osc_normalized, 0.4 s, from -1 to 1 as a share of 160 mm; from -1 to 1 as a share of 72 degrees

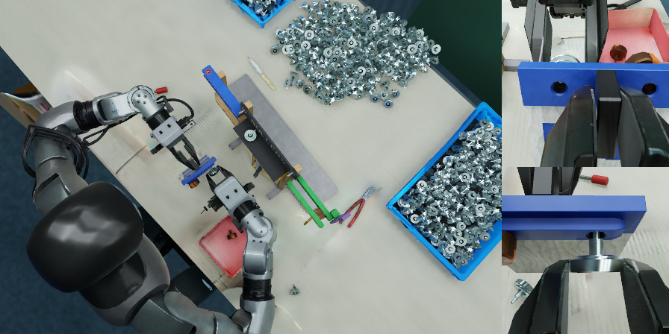R 235 17 122, 9 94 -33, 100 -10 -1, 24. L 214 60 148, -8 -93 -37, -100 9 -1, 10. Camera 201 -133 1013, 11 12 -99, 72 -69 0

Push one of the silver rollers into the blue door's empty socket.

[0.004, 0.018, 0.014, -0.080, 0.004, -0.003, 1.00, 0.000, -0.001, 0.002, 0.000, 0.000, 0.000, 1.00]
